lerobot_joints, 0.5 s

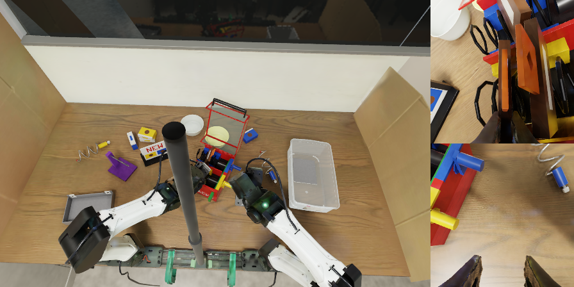R joints 40 54 51 -60 24 37, 212 -165 187, 56 -5 -82, -7 -100 1, 33. L joints -47 76 42 -13 -27 10, 298 55 133, 75 -11 -65, -50 -74 -45, 9. Camera -112 -36 1008, 54 0 -84, 3 -100 2
{"right_j1.pos": 40.2, "right_j2.pos": 53.7, "right_j3.pos": 51.0, "right_j4.pos": -60.1, "right_j5.pos": 23.7, "right_j6.pos": 37.3, "right_grip.pos": 36, "left_j1.pos": -46.5, "left_j2.pos": 76.1, "left_j3.pos": 42.5, "left_j4.pos": -12.5, "left_j5.pos": -26.7, "left_j6.pos": 9.9, "left_grip.pos": 9}

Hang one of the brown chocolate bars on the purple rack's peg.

{"right_j1.pos": 40.2, "right_j2.pos": 53.7, "right_j3.pos": 51.0, "right_j4.pos": -60.1, "right_j5.pos": 23.7, "right_j6.pos": 37.3, "right_grip.pos": 37, "left_j1.pos": -42.3, "left_j2.pos": 68.2, "left_j3.pos": 47.5, "left_j4.pos": -23.5, "left_j5.pos": -22.1, "left_j6.pos": 10.5, "left_grip.pos": 0}
